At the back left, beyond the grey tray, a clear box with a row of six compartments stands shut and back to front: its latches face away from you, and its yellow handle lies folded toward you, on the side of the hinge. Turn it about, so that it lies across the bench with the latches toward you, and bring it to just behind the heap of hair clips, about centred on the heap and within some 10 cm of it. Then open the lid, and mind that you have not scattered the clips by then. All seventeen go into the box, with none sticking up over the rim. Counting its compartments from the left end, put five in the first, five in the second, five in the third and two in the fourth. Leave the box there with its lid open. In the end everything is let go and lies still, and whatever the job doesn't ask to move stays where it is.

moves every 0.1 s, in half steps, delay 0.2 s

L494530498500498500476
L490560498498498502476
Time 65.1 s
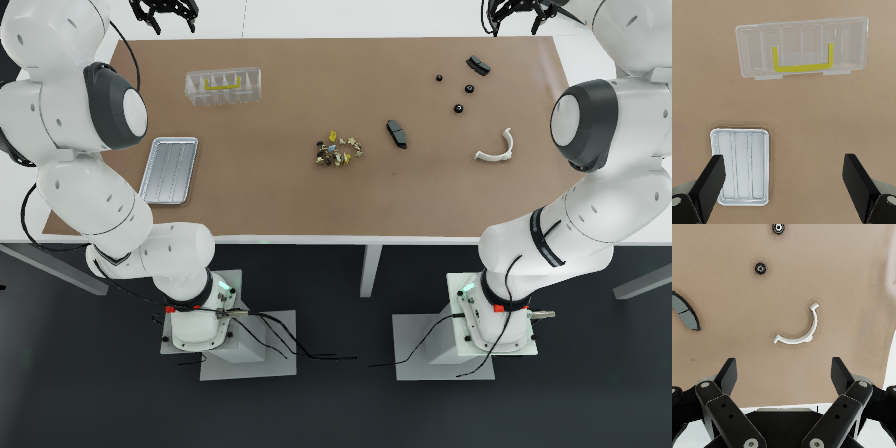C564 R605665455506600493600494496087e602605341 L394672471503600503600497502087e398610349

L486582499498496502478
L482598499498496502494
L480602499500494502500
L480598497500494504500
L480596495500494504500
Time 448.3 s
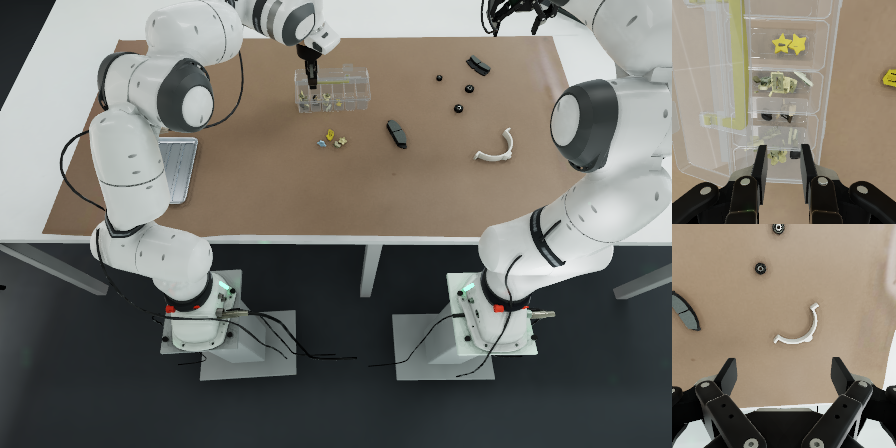C564 R605665455506600493600494496087e602605341 L478723478499600502511502401035e418627377

L518498383498446496500
L514498383498446496500
L512496385498446494500
L510496388500446494500
L510500394500446494500
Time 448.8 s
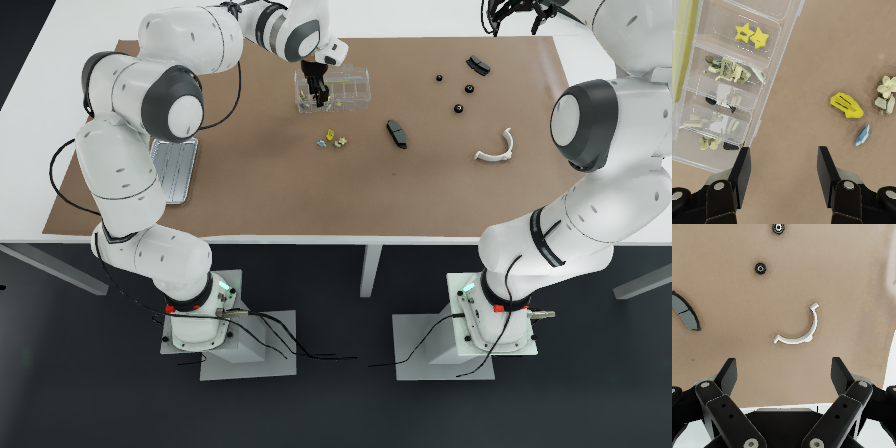C564 R605665455506600493600494496087e602605341 L482724461498600500543501410054e417620368

L510504398500448496500
L509502424500462496500
L510514442500472494500
L510522456498480494500
L511528462498484494500
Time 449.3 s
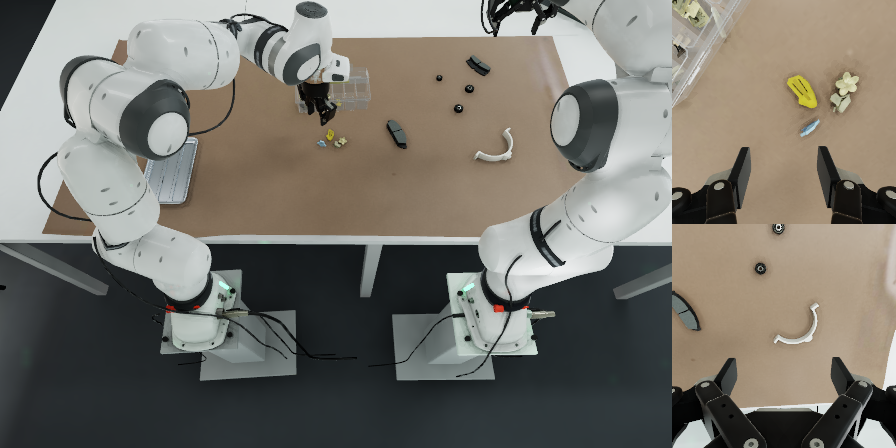C564 R605665455506600493600494496087e602605341 L483725445497600501569502427054e416614357

L513528469498488494500
L515524477498494494500
L515518483498496494500
L516516487
L516516491
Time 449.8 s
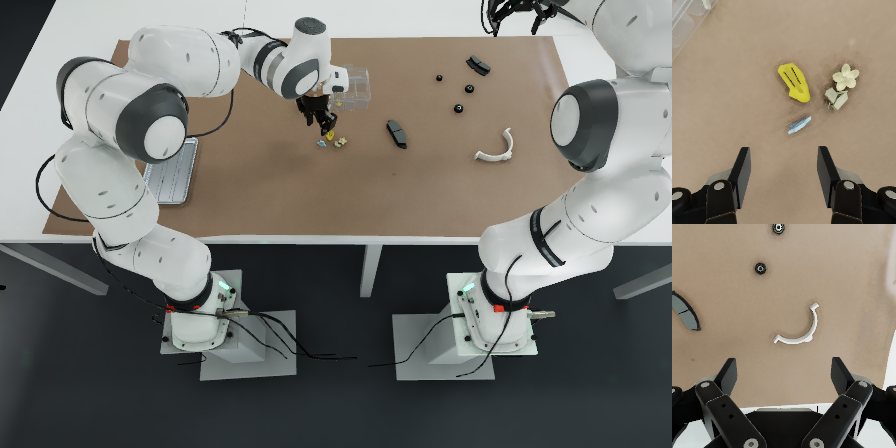C564 R605665455506600493600494496087e602605341 L482731440498600501574502433054e416613356

L518518491
L518520493
L518516495
L520512497
L520508499
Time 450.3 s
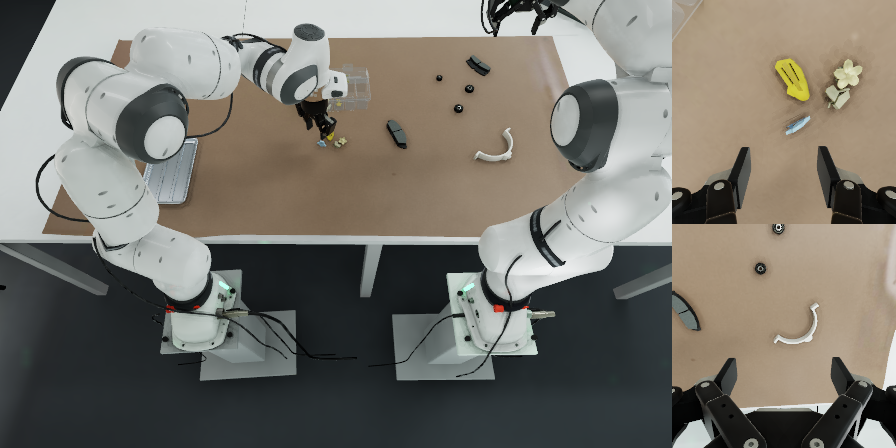C564 R605665455506600493600494496087e602605341 L481733439498600501575502434054e416613356

L520508501
L520506501
L520508501
L520508501
L520508501
L520508499
L520508499
L520506499
L518506499
L518506499
L518506499
L518506499
L518506499
L516504499
L514502501
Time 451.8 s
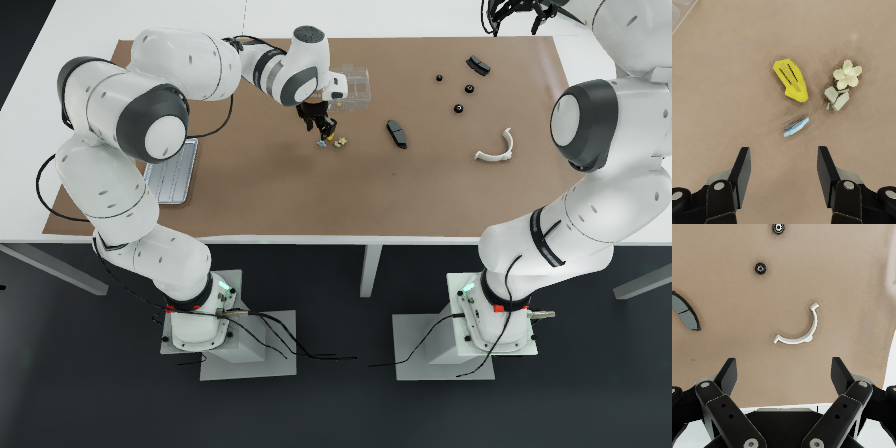C564 R605665455506600493600494496087e602605341 L482734439499600501575501434054e416613356

L510500504
L508496504
L508496504
L506496504
L506496504
L506496504
L506496504
L506496504
L506498504
L504498502
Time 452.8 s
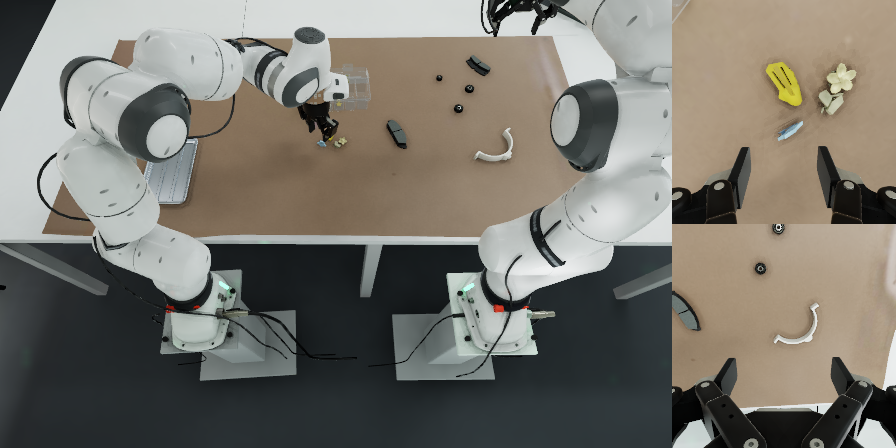C564 R605665455506600493600494496087e602605341 L483735439500600500575500434054e416614357

hold
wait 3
L498518498
L498532498
L498540500
L498534502
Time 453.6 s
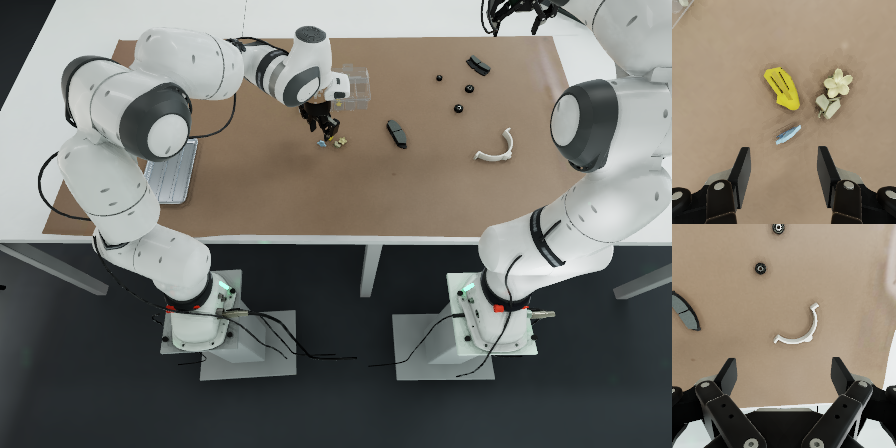C564 R605665455506600493600494496087e602605341 L484735439500600500575500434054e416614357

L496532504
L496526504
L494522504
L492522504
L490522504
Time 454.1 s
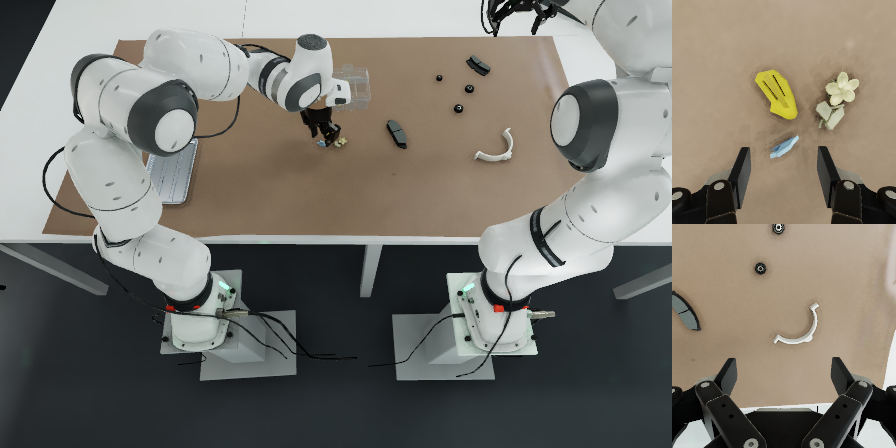C564 R605665455506600493600494496087e602605341 L485741438501600498575498434054e418616361

L490522504506502502500
L488522504506502504500
L488516504506502504500
L486510505506502504500
L486506507506502504500
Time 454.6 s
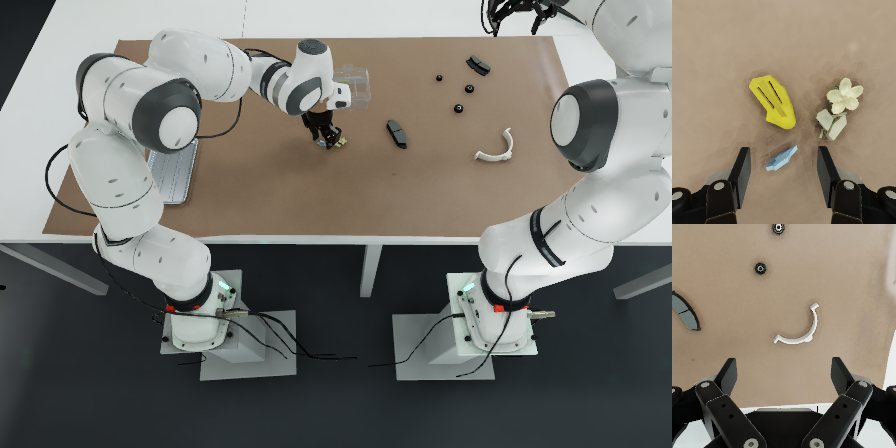C564 R605665455506600493600494496087e602605341 L486745438502600497575497434054e418617363

L486504507506502504500
L486502507506502504500
L486502507506502504500
L486502507506502504500
L486502507506502504500
L486502507506502504500
L486502505506500504500
L490502502
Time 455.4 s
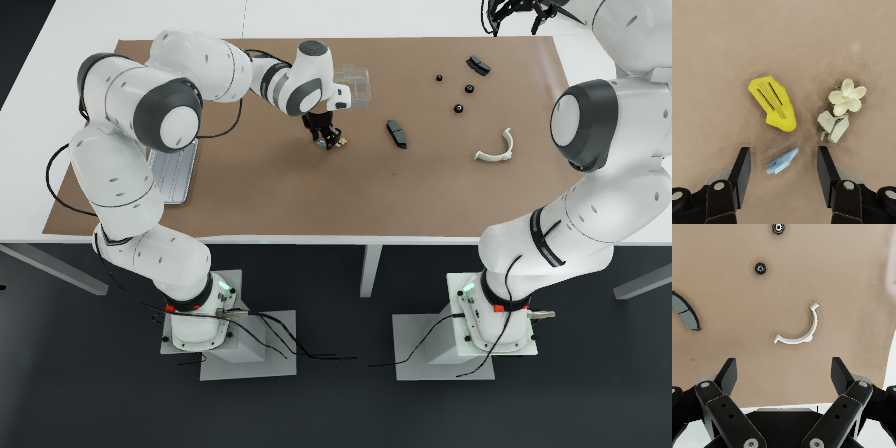C564 R605665455506600493600494496087e602605341 L485745439501600498575498434054e419617363

L492500498
L494498498
L496498498
L496498498
L496498498
L496498498
L496498498
L496498498
L496496498
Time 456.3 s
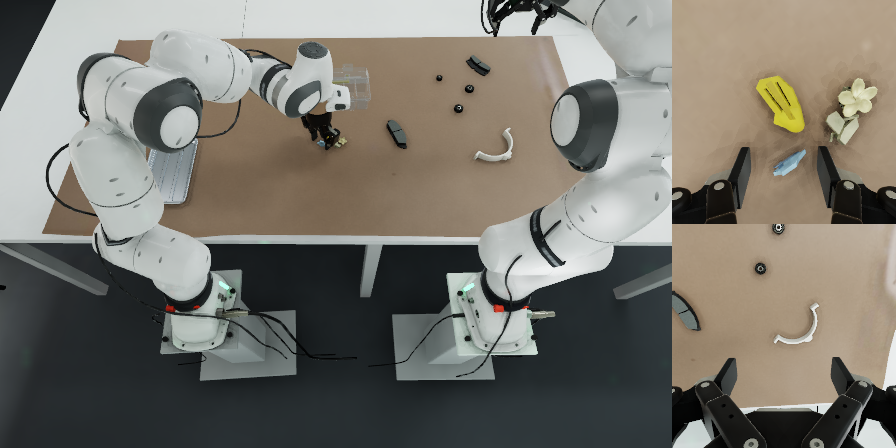C564 R605665455506600493600494496087e602605341 L484746439500600500575500434054e418617363

L498496498
L498496498
L498494498500500500460
L498494498500500500460
L498494498500500500460
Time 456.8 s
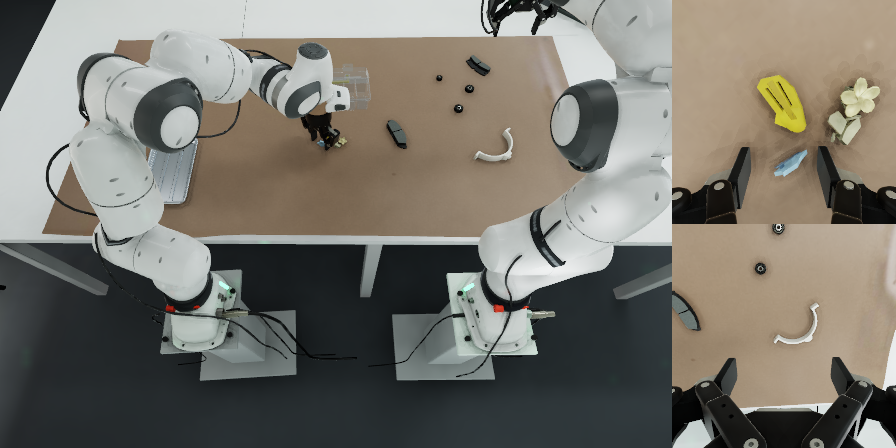C564 R605665455506600493600494496087e602605341 L484746439500600500575500434053e419617363

L498496498500500500464
L496496498500500500473
L498496498500500500473
L498496496500500500473
L498496496
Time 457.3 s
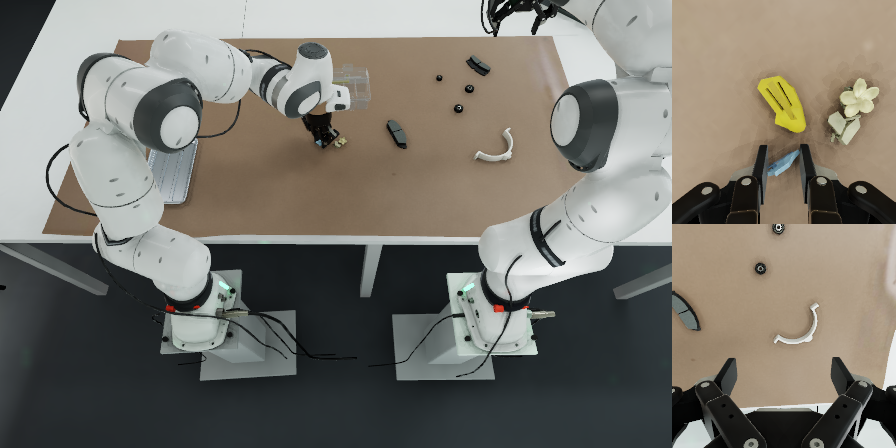C564 R605665455506600493600494496087e602605341 L484746439500600500575500434027e418617362

L498496496
L498496496
L498496496
L498460496
L498424496
L498406496500516500490
L498398492498530500490
L502404490496544498490
L504414490494550498490
L504424490492552498490
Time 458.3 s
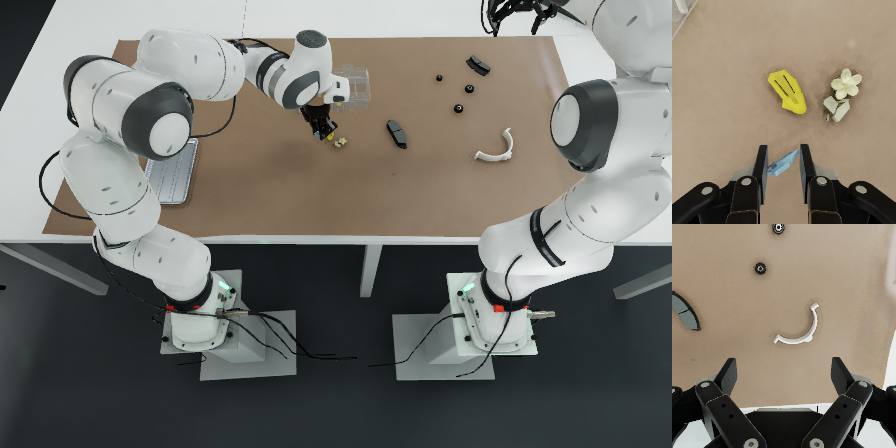C564 R605665455506600493600494496087e602605341 L483735440499600503569503428027e416614357

L504428492492552498490
L502432494492552498490
L502432494492552498490
L500430494492552496490
L502430492492554496490
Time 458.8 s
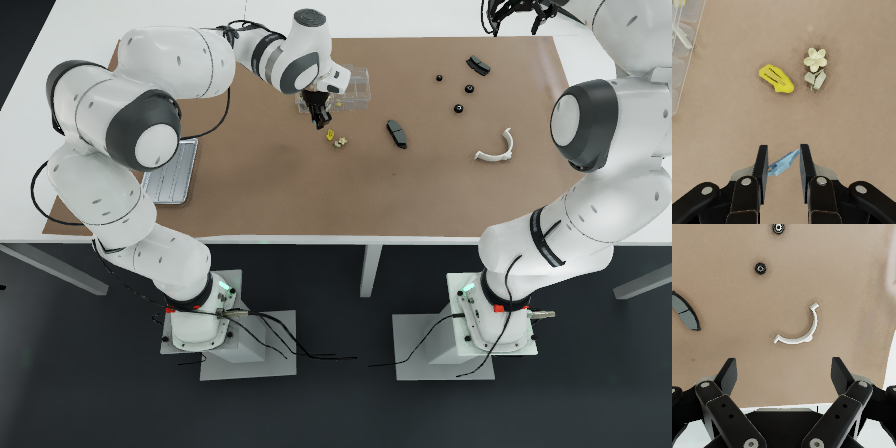C564 R605665455506600493600494496087e602605341 L483722440498600503543504410027e414611351

L500428492492554496490
L500428492492554496490
L502428492492554496490
L502430492492554496490
L504448490492538496490
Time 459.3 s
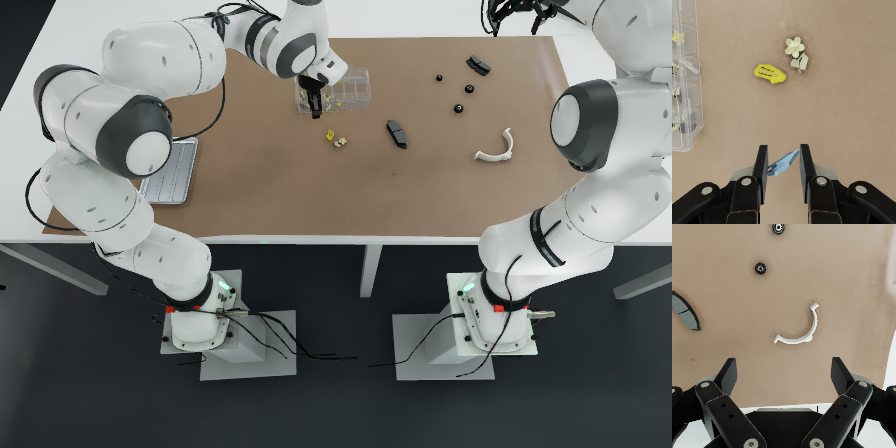C564 R605665455506600493600494496087e602605341 L482711440498600503512503401027e412610347

L506466490492524496490
L506482490492512496490
L508492492492508496490
L508492492492506496490
L508492492492506496490
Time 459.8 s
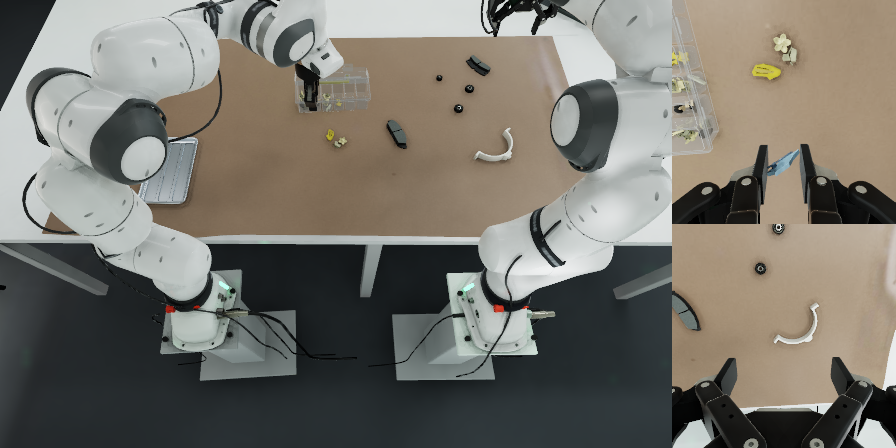C564 R605665455506600493600494496087e602605341 L481704440498600503494503400027e411609345

L508492492492506496490
L508492494494506496490
L508492494494504496490
L506492494494504496490
L506492494494504496490
L506492494494504496490
L506492494494504496490
L506492494494504496490
L506492496494504496490
L504494498494504496490
L502496500
hold
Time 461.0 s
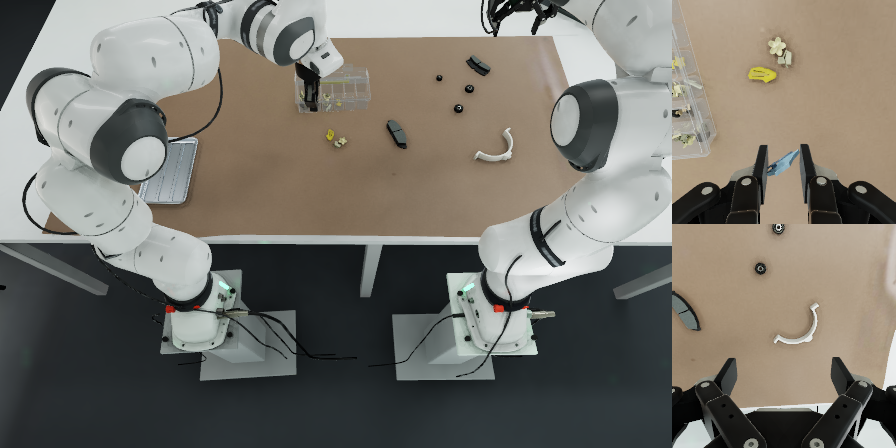C564 R605665455506600493600494496087e602605341 L482703439499600501492501400027e411609345

hold
L504500498
L504500500
hold
hold
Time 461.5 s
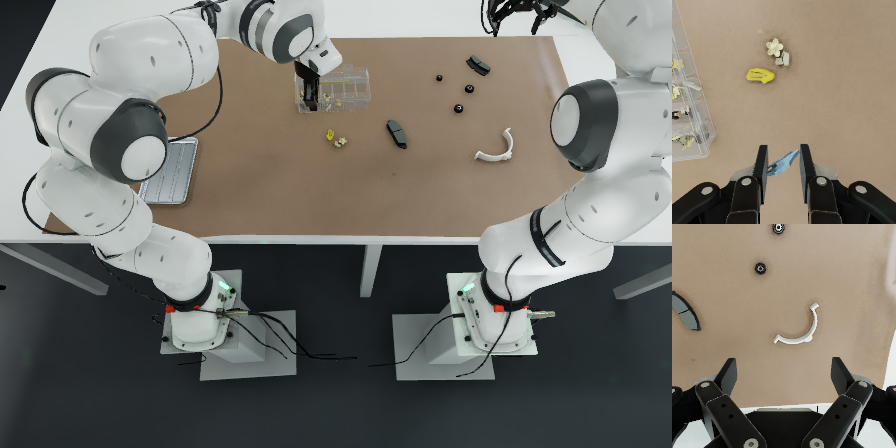C564 R605665455506600493600494496087e602605341 L482703439500600500492500400027e411609345

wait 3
L502508494500492500540
L504512488500488500540
L503514484500484502540
L501518480500482502540
L499520478502480502539
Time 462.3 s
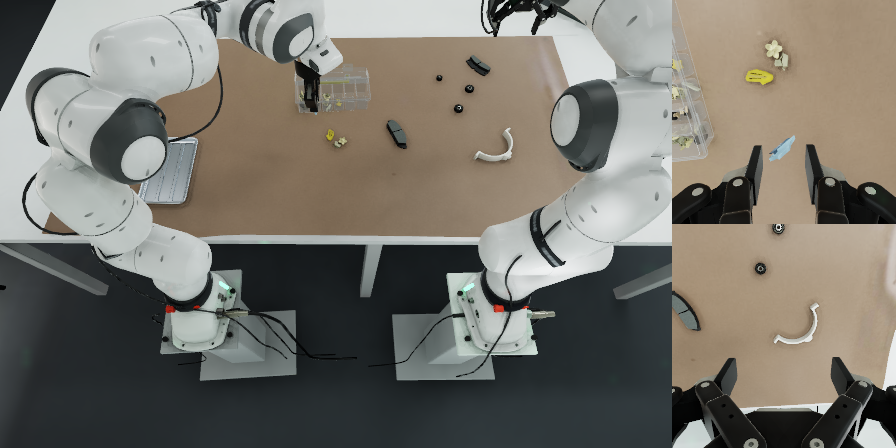C564 R605665455506600493600494496087e602605341 L482703438501600499493499400042e411609345

L497520478502480500527
L497516480504480500514
L497512486504486500500
L498506490506490500500
L498504492506492500500
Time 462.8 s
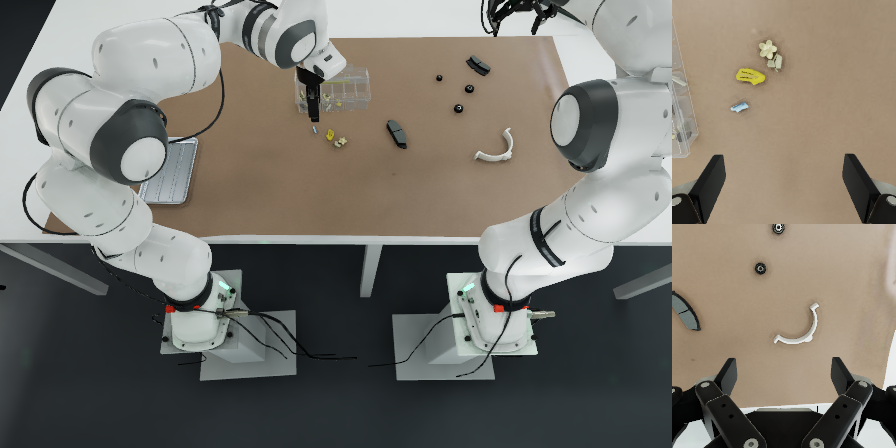C564 R605665455506600493600494496087e602605341 L483705435500600497502497400087e412609344

L498502494506492500500
L496502494506494500500
L496502494506494500500
L496502494506494500500
L496502494506494500500
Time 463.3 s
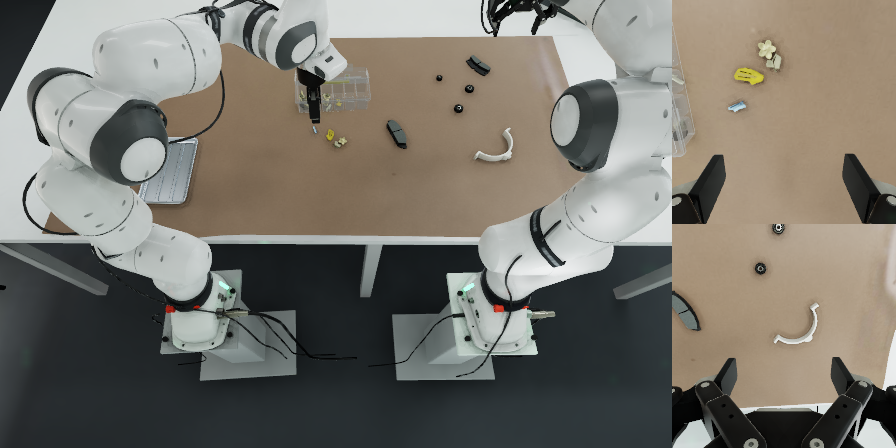C564 R605665455506600493600494496087e602605341 L483706435500600497504497400087e412609344

L496502494506494500500
L496502494506494500500
L496502494506494500500
L496502494506496500500
L496500496
L498498496
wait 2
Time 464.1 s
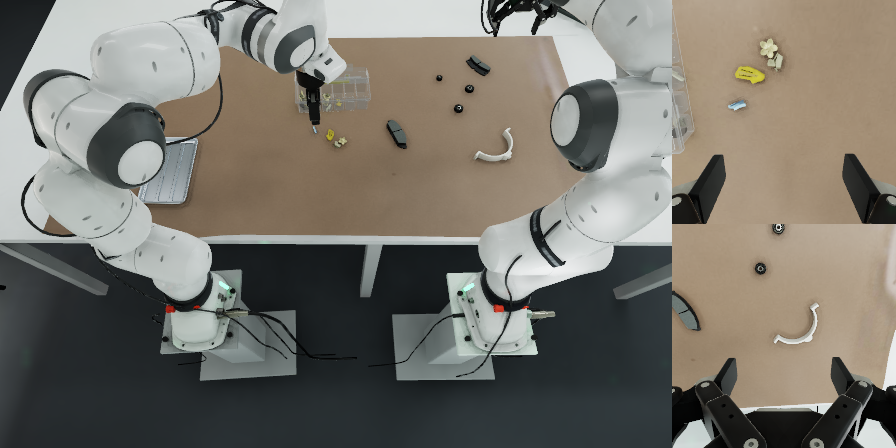C564 R605665455506600493600494496087e602605341 L482706434500600499506499400087e411609343

hold
hold
L500506508500516500460
L499512514500532500460
L497518520500548500460
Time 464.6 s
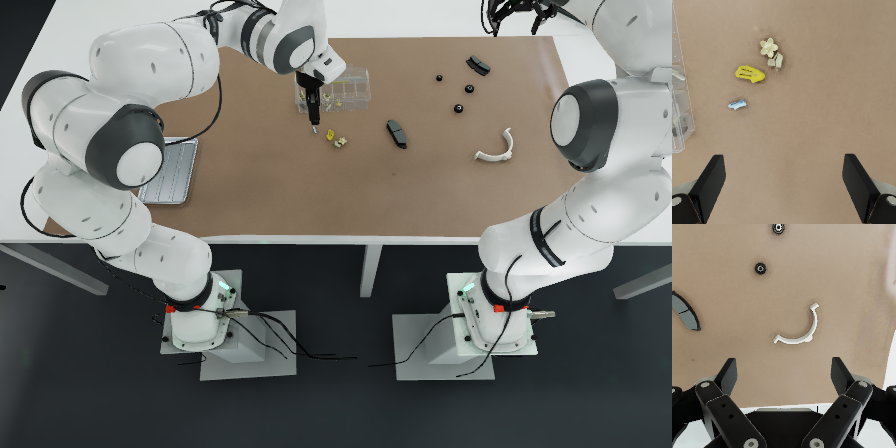C564 R605665455506600493600494496087e602605341 L482706434500600500506500400087e411609342

L495524528500554500474
L493528532500556500490
L493532538500558502500
L496536540498558502500
L498538542498558502500
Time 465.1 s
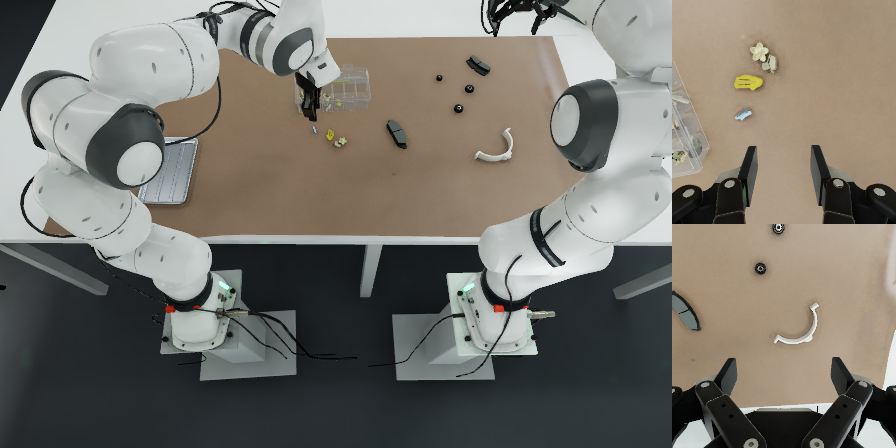C564 R605665455506600493600494496087e602605341 L482707435501600501479501402044e411609343

L496538546498558502500
L496536548500558502500
L496534550500558504500
L498532550500560504500
L498530552498560504500
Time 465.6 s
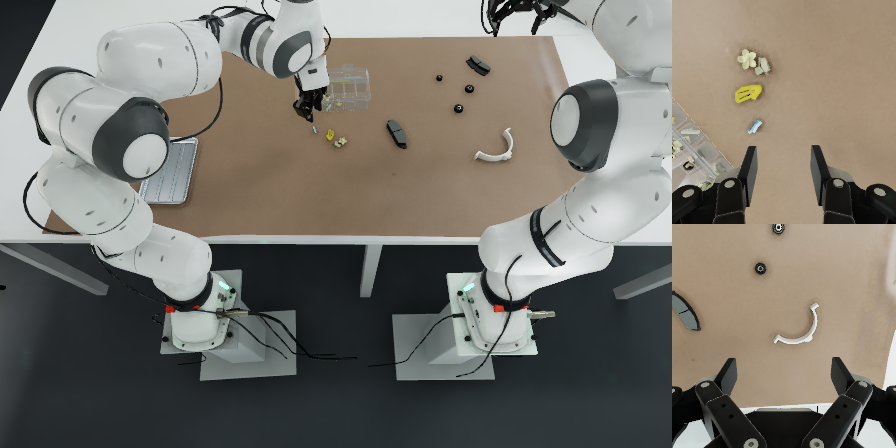C564 R605665455506600493600494496087e602605341 L481712438501600500447501415044e412610346

L500530552498560502500
L498532554498558502500
L498534554498558502500
L498534552500558502500
L500534550500558502500
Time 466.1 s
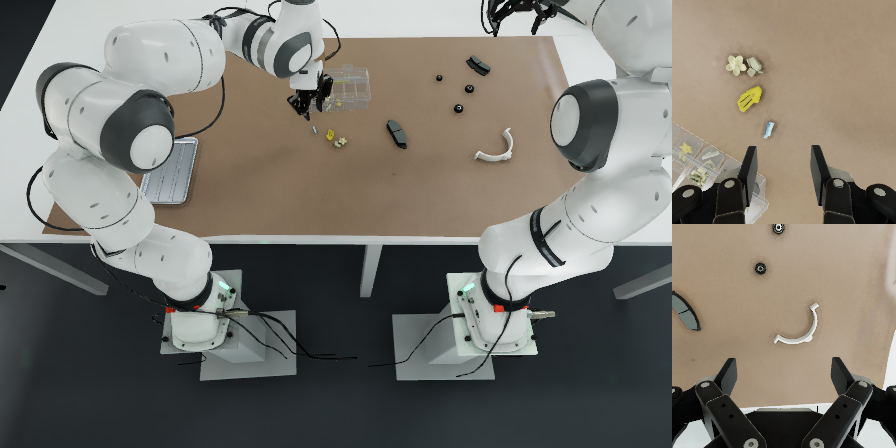C564 R605665455506600493600494496087e602605341 L480715442501600500421501439044e412611350

L500534548500558502500
L500536546498558502500
L502536544498560502500
L502538544498560502500
L504548544498546502500
